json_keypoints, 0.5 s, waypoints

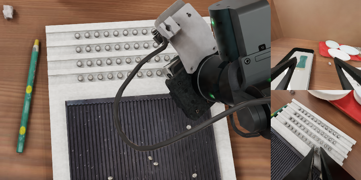R 276 -94 37, 41 41 -81, 70 -72 -1, 15. L 243 265 178, 100 5 -9, 6 -99 11, 95. Camera 4 8 730, 33 -7 -94, 1 -100 7
{"right": {"points": [226.8, -143.1, 133.9, 264.2, -81.1, 36.7, 288.5, -106.0, 36.4]}, "left": {"points": [123.9, 259.5, 188.1, 246.5, 207.7, 184.3, 240.1, 322.2, 171.2]}}

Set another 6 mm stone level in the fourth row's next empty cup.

{"right": {"points": [205.4, -105.1, 171.3, 234.4, -61.4, 62.0, 254.5, -89.6, 61.6]}, "left": {"points": [123.9, 259.5, 188.0, 246.5, 207.7, 184.4, 240.1, 322.2, 171.3]}}
